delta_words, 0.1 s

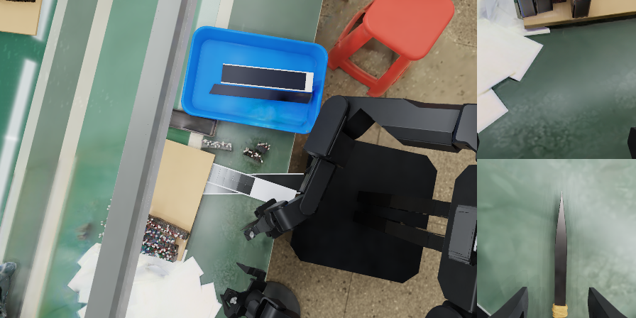R 70 1099 -131, -34 92 -19, -48 0 87, 40. L -22 1024 -295, -63 71 32, 46 -1 89, 99. Camera 1133, 0 100 6, 100 0 0

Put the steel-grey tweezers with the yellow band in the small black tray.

R right 4 down 13 away 3 tipright 1 close 1 L right 0 tipaway 0 close 1
